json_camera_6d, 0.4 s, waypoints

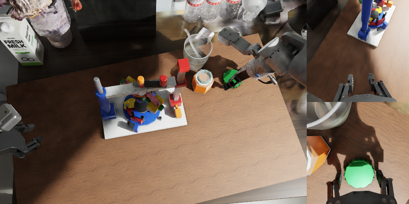R 251 -75 1039, -18 13 98, 73 -64 22, 71. L -297 79 825, 50 -18 84, 66 72 -24, 33. Camera 1042, 0 -32 -95
{"right": {"position": [0.251, -0.075, 1.039], "rotation": [-0.658, -0.753, -0.020, 0.732, -0.645, 0.220], "gripper": 0.071}, "left": {"position": [-0.297, 0.079, 0.825], "rotation": [0.562, -0.673, -0.482, 0.656, 0.717, -0.237], "gripper": 0.033}}

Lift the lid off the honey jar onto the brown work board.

{"right": {"position": [0.255, -0.087, 0.983], "rotation": [-0.655, -0.755, -0.027, 0.734, -0.644, 0.215], "gripper": 0.072}, "left": {"position": [-0.297, 0.079, 0.824], "rotation": [0.562, -0.673, -0.481, 0.656, 0.717, -0.237], "gripper": 0.033}}
